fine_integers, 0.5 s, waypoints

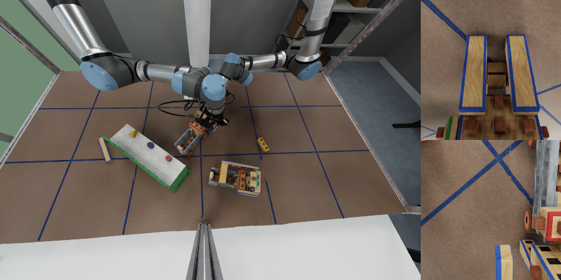R 480 88 208, -16 14 -98, -62 -79 -1, 15. L 399 34 184, 55 -45 -70, 63 78 -1, 77. Camera 857 1 809, -41 7 -91, 6 100 5
48005,8832,20803,-28831,9928,3039,1530,39857,3408,18433,7875,22410,-3371,7730

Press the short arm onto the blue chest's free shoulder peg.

49779,7169,18324,-28795,10033,3035,0,39853,3428,18438,7878,22421,-3352,3769
